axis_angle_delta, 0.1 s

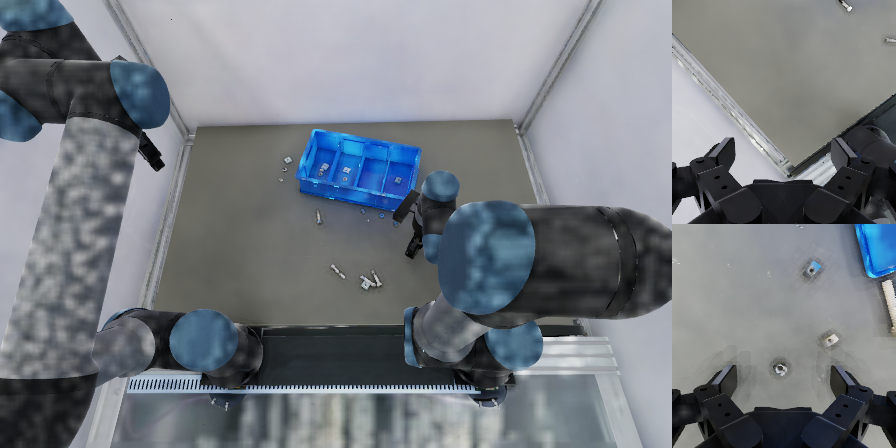R 302 -190 19, 0 0 -100, 82 -58 0, 85. L 314 409 415, 1 -2 -100, -64 -77 1, 85. Camera -150 12 967, 48 3 -88, 0 -100 -4

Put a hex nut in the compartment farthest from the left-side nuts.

right position: -0.2 0.2 -0.5; rotation: -0.06 0.62 0.78 0.2; gripper: 8.5
left position: 0.0 0.0 0.0
